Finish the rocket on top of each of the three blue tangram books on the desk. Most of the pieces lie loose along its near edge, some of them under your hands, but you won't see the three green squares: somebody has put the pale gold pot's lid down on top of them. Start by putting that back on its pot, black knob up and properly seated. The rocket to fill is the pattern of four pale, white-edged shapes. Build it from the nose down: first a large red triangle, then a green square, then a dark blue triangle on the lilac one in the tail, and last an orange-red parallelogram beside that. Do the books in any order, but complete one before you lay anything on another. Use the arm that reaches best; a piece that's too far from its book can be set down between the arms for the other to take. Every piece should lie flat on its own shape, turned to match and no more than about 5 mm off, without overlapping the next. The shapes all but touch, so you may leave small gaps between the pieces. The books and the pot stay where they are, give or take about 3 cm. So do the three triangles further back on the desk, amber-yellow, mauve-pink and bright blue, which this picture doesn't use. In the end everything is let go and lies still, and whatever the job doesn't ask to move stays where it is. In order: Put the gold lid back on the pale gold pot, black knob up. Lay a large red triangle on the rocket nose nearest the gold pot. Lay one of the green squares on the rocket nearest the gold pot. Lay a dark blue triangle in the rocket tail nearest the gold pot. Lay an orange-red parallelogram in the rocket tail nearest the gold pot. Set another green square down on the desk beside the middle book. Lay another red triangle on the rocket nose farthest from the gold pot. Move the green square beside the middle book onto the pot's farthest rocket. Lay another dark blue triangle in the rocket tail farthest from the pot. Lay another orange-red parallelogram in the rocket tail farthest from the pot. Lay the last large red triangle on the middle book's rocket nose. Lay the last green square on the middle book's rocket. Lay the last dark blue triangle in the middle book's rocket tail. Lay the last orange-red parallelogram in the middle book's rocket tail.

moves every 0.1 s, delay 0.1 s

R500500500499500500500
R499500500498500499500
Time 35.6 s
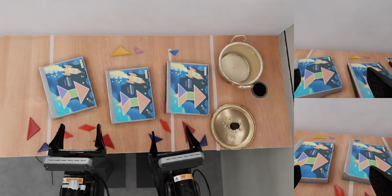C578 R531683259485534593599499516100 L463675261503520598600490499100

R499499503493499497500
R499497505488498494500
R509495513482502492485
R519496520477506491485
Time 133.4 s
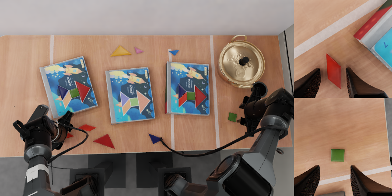C578 R596697272499600498477498403044 L442713255501600498547501588039

hold
hold
L501502500
L501502500
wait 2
L501502500500501500474
L501501500500501500474
L502501499499501500486
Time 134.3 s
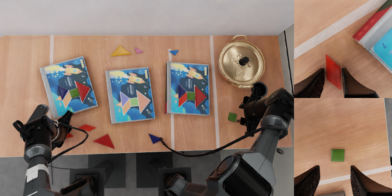C578 R596697272499600498477498403044 L442713256501600499547500588020

L502501498499501500493
L502501498499500500494
L502501498499500499494
L502496498
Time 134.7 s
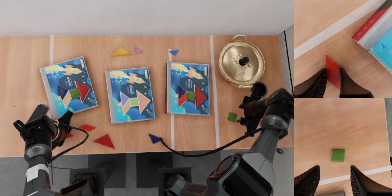C578 R596697272499600498477498403044 L442713256500600499547501588020

L502491498
L502476503500507500490
L501460509500513501490
L500461521502528502504
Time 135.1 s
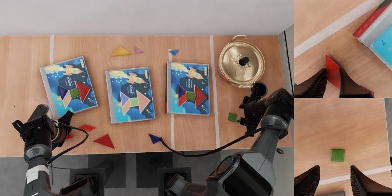C578 R596697272499600498477498403044 L442709256501600498551502586020

L500469527501539503500
L501482532501548504500
L501490535500553504500
L501495537499555504500
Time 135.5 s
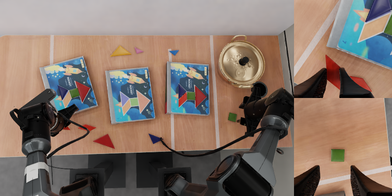C578 R596697272499600498477498403044 L442702266497600499584503554020

L501496538499555504500
L501495539498554505500
L501495539498553505500
L501495534498546504500
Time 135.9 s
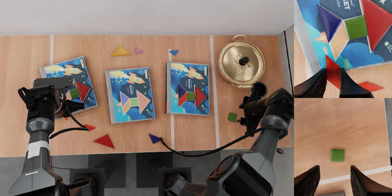C578 R596697272499600498477498403044 L443703278493600500600507496020

L500495529498540504500
L500499519499527502500
L501502512500517502500
L501504506500508501500
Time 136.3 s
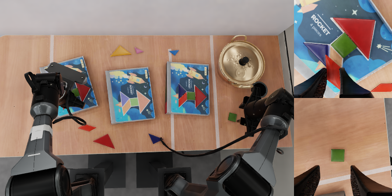C578 R596697272499600498477498403044 L443704284491600499592508462020

L501503505501504501500
L500501504
L501499503
L501498503
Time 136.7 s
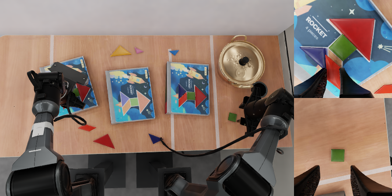C578 R596697272499600498477498403044 L443705284490599499591509460020

L501498502
L501497502
L501497502
L501497502
L500497502
L500498502
L500498502
L500498502
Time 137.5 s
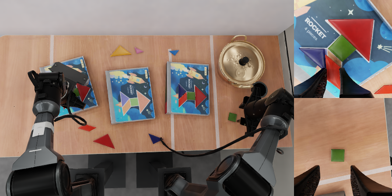C578 R596697272499600498477498403044 L443705285490599500591509459020

L500498502
L500498502
L500498502
L500498501501500500490
hold
L500499500500500500504
hold
L500500500500500499490
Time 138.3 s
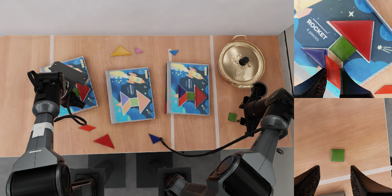C578 R596697272499600498477498403044 L443705285490599501591510459020

hold
L500501499499500500504
hold
L500501499500499500490
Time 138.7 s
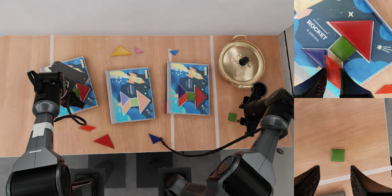C578 R596697272499600498477498403044 L443705285490599501590510458020

hold
L500501499499499500504
L500502499
L502503500499499500490
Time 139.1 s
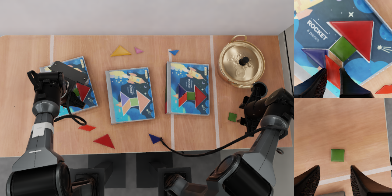C578 R596697272499600498477498403044 L443705285490599501590510458020

L502505500
L503507500499500500504
L502507500
L502507500500500500490
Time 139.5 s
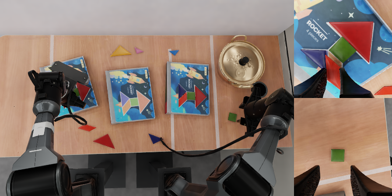C578 R596697272499600498477498403044 L443705285490599501591510459020

L502506499
L502505499499500500504
L501504499
L501504499499501500490
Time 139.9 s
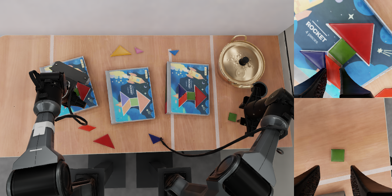C578 R596697272499600498477498403044 L443706285490599501591510459020

L501503499
L501502499500501500504
hold
L500501499500500500490
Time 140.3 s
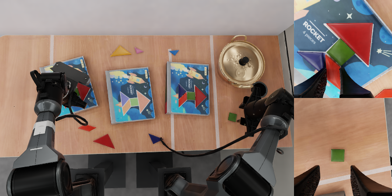C578 R596697272499600498477498403044 L444707285490599500591509459020

hold
L499500500500500500504
L499499500500500500514
L499500500500500500510
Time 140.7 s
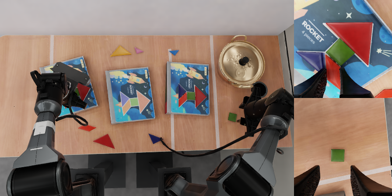C578 R596697272499600498477498403044 L444707285490599500591509459022

L500500500500500500505
L500500500
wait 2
L499496500
L499492500
L500488500
L500484501
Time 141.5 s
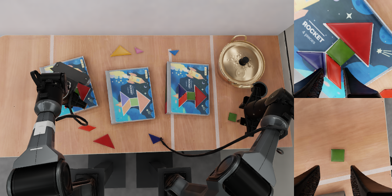C578 R596697272499600498477498403044 L444706285490599500591509459030

L503484497501494499500
L507486494502489499500
L516490486503475498505
L524493478503464497505
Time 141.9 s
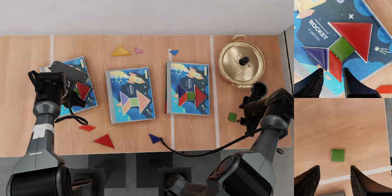C578 R596697272499600498477498403044 L444703285489599501593510465031

L532496468503452495509
L537497463503445494507
L540498461503441494509
L540498461503441494506
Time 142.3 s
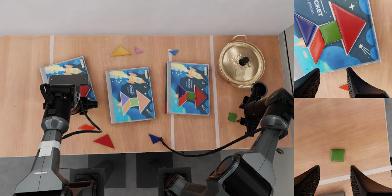C578 R596697272499600498477498403044 L455702274492600501597507522043

L540498461502443495509
L540498461501445495507
L538498461500449495509
L537498462500452495506
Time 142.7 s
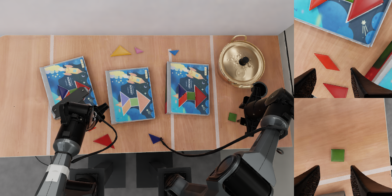C578 R596697272499600498477498403044 L466702263495600500573503569053

L531504467499461496505
L526509472499468496500
L516519482499479497500
L511525490500487498500
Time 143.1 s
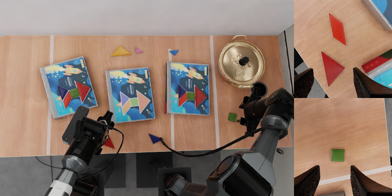C578 R596697272499600498477498403044 L476704252498600498536503593060

L507522497501493498500
L504517499500497499500
L503509499
L502504498
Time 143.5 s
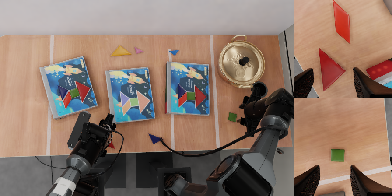C578 R596697272499600498477498403044 L477710252499600500533500595060

L502502498
L501501498
L501501497
L501501497
L501501498
L501501498
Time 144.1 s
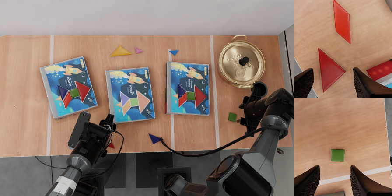C578 R596697272499600498477498403044 L477711252499600499532501595060

hold
hold
hold
hold
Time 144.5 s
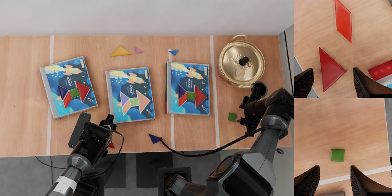C578 R596697272499600498477498403044 L477711251499600499532501595060

L501502500
L502504499
L502505499
L501504500500499500500
L501503501
L500503500
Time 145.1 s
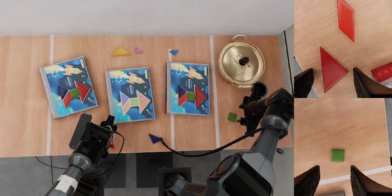C578 R596697272499600498477498403044 L478712251499600498531502595060

L500504500
L500504500
L500502501
hold
